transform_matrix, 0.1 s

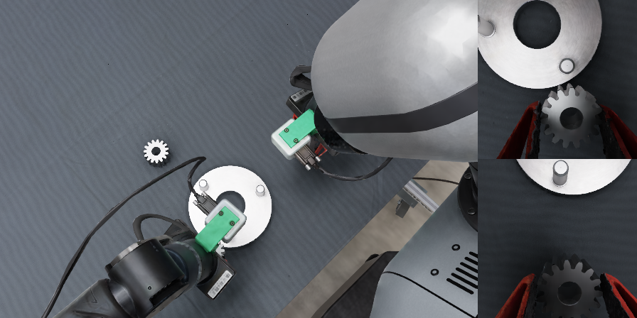R 237 -68 72, 3 34 -94, 100 -10 0, 42. L 221 157 62, 2 -34 -94, -100 -7 1, 42. Camera 122 193 805, 22 -22 -95, -70 -71 0
right matrix: 0.092 0.995 0.033 0.237 0.937 -0.098 0.336 -0.068 0.338 0.000 -0.941 0.072; gripper: 0.042
left matrix: 0.069 -0.997 0.019 0.221 -0.939 -0.072 -0.337 0.157 0.338 0.005 -0.941 0.062; gripper: 0.042

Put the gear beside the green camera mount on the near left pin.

right gripper: 0.028
left matrix: 0.065 -0.998 0.024 0.221 -0.937 -0.070 -0.343 0.154 0.344 0.000 -0.939 0.062; gripper: 0.028
